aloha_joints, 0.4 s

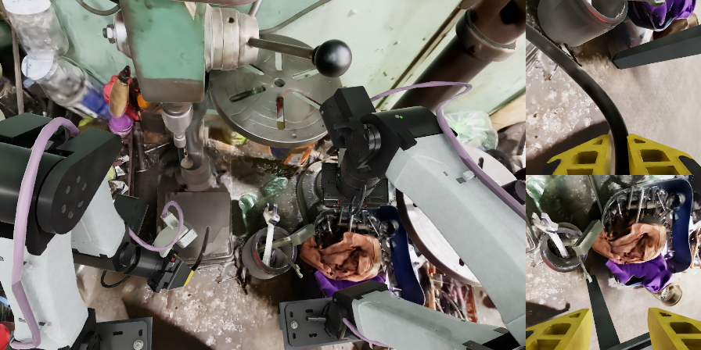R joints 11 73 55 -71 18 21, 203 -233 511, 7 -30 -95, -19 -94 28, 37. L joints -16 118 15 18 47 22, 121 58 304, -15 -72 -67, -58 -49 65, 9. Camera 21 39 1013, 41 -21 -89, -10 -98 19
[-0.272, 2.064, 0.258, 0.314, 0.828, 0.381, 0.10, 0.190, 1.274, 0.958, -1.240, 0.312, 0.359, 0.40]

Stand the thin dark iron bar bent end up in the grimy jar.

[-0.544, 2.002, 0.303, 0.487, 0.806, -0.228, 0.00, 0.183, 1.262, 0.974, -1.312, 0.235, 0.336, 0.40]
